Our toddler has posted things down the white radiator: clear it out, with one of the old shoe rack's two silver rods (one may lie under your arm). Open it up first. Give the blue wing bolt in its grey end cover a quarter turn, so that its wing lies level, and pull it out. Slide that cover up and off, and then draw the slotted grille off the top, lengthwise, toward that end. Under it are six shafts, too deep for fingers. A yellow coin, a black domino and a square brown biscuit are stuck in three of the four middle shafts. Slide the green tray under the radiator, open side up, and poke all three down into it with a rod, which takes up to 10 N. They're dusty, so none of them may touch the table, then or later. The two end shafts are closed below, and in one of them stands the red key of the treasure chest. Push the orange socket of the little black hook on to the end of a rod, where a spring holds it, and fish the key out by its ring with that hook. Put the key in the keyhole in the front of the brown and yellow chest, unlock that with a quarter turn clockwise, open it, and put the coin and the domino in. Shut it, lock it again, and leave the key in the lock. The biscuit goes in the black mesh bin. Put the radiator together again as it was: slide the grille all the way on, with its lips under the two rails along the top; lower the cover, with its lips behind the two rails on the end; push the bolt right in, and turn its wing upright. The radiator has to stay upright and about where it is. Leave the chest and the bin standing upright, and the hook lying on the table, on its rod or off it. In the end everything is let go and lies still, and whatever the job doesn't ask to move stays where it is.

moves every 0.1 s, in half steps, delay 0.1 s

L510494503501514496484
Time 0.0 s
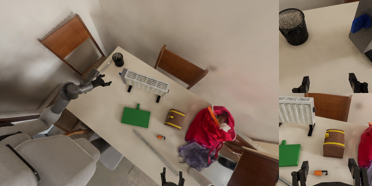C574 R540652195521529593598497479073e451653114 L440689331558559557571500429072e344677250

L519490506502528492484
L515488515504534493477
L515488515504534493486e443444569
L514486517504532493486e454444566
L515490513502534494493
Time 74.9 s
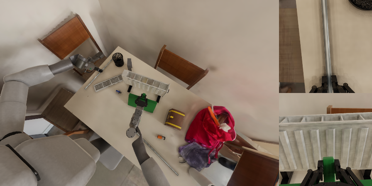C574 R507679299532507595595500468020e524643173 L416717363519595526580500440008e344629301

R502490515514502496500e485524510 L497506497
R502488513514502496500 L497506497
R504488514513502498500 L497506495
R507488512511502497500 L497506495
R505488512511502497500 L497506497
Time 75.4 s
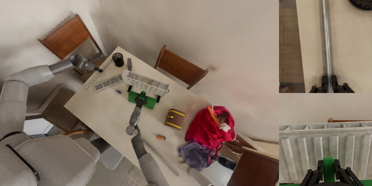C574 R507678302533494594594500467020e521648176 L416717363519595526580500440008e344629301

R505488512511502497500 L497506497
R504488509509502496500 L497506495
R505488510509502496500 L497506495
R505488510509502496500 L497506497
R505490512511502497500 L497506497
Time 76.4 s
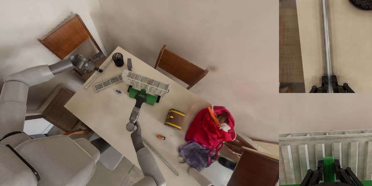C574 R507677306534479592594499465020e516653182 L416717363519595526580500440008e344629301

R507490506506500500500 L497506495
R505490504 L497506497
R503490503 L497506497
R503490503 L497506495
R503490503 L497506495
R504492501 L497506497
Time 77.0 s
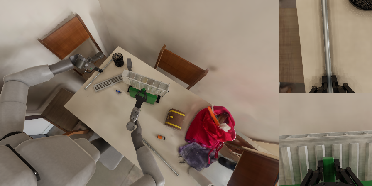C574 R507677307534476591594500465020e515654183 L416717363519595526580500440008e344629301

R502494501 L497506497
R502496501 L497506495
R502496501 L497504495
R502496501 L497506497
L497506497
L497506497
L497506497
L497506497
R500504500 L497506497
R500508500 L497506497
R499514498 L497506495
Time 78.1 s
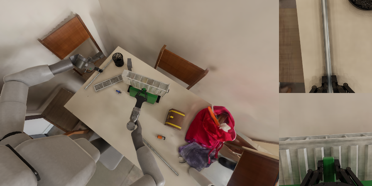C574 R508676307534475591594500465020e515654183 L416717363519595526580500440008e344629301

R493516494 L497506497
R492512485 L497506497
R490508478 L497506497
R487508471 L497506497
R486508471 L497506497
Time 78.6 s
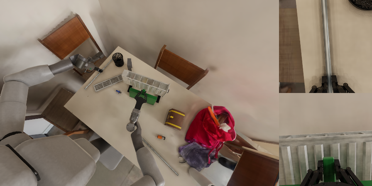C574 R507677304534475590594500465020e515655182 L416717363519595526580500440008e344629301

R490508478 L497504497
R490508478 L497504497
R489508474 L497506497
R489508474 L497506497
R489508474494500500500 L497506497
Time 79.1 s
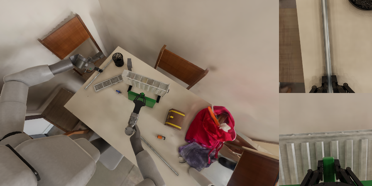C574 R504677299534475591594500465020e516654178 L416717363519595526580500440008e344629301

R487510471491500502500 L497504497
R487510473491500504500 L497504497
R488512476488500505500e503498468 L497506497
R490512476484500506500e504496464 L497506497
R492512477483500508500 L497506497
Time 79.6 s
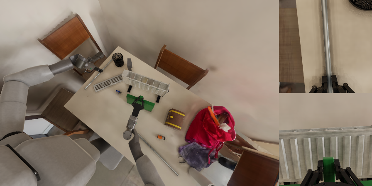C574 R502677293535482592594499465020e517653172 L416717363519595526580500440008e344629301

R492512479486500506500 L497506497
R491512481486500504500 L497506497
R492512483486500504500 L497504497
R492512485488500505500 L497504497
R494512486488500505500 L497506497
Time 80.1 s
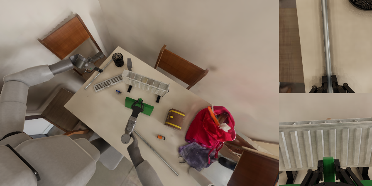C574 R501678289535494593593499464020e519650167 L416717363519595526580500440008e344629301

R493512488488500505500 L497506497
R495510488491500504500 L497506497
R495508490493500502500 L497504497
R495508490493500502500 L497506497
R495508490491500504500 L497506497
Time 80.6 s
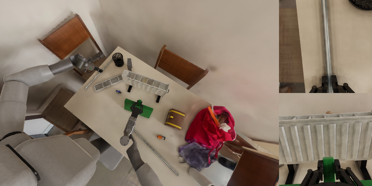C574 R500679287536501593593500464020e521648165 L416717363519595526580500440008e344629301

R496510491491500504500 L497506497
R496508491493500504500e498500485 L497506495
R495508490493498502500e498500485 L497504497
R495508488493500504500 L497506497
R497508489491500504500 L497506497
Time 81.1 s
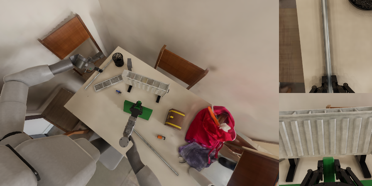C574 R499680285535508593594500465020e521647162 L416717363519595526580500440008e344629301

R496506491491500504500 L497506497
R496506491493500502500 L497506497
R497502495 L497506497
R499502498 L497504497
L497506497
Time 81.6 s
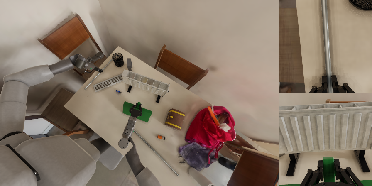C574 R498681283535513593594500465020e522646161 L416717363519595526580500440008e344629301

L497506497
L497506495
L497506495
L497506497
L497506497
L497506497
L497506497
L497504497
L497506497
L497506497
L497504497
R504496509504500499500 L497504497
R508492521509500496500 L497506497
R511488528512500495500 L497506497
R508490521507500496500 L497506497
R508490521507500496500 L497504497
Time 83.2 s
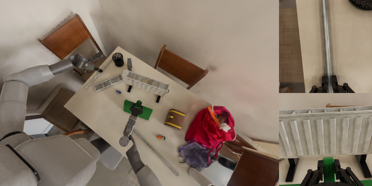C574 R499680286535508593594500465020e521648163 L416717363519595526580500440008e344629301

R509488526511500497500 L497504495
R513486529512502495500 L497506497
R509490519507502496500 L497506497
R508490521509500496500 L497506497
R511490526511500497500 L497506497
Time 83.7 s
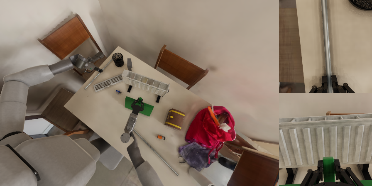C574 R501678291536500593593500464020e520650167 L416717363519595526580500440008e344629301

R514490529512500495500 L497506497
R508490521507500496500 L497506497
R508492521507500496500 L497504497
R510492524511500497500 L497506497
R513494527512500495500 L497506497
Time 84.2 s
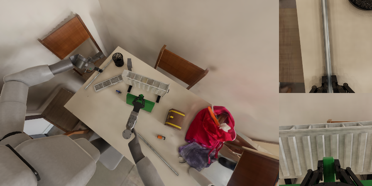C574 R503677297535492593594500465020e518652171 L416717363519595526580500440008e344629301

R510496522507500496500 L497504497
R509494519507502496500 L497506497
R507494519509500496500 L497506497
R507496519507500498500 L497504497
R510496517505500497500 L497504497
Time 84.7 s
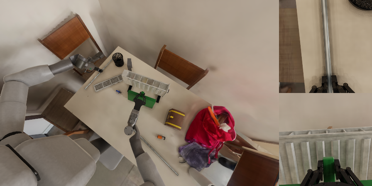C574 R505676301535485592594500465020e516654175 L416717363519595526580500440008e344629301

R508494517507500498500 L497506497
R506496514507500498500 L497506497
R504496509 L497506497
R504496509502500499500 L497506497
R505496510505500497500 L497504497
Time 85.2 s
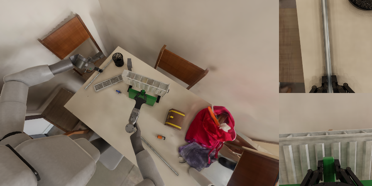C574 R506676304535481592594500465020e515655178 L416717363519595526580500440008e344629301

R505496512 L497504497
R505498510504502499500 L497506497
R505496510504500499500 L497506497
R505498510 L497504497
R505498510503500497500 L497506497
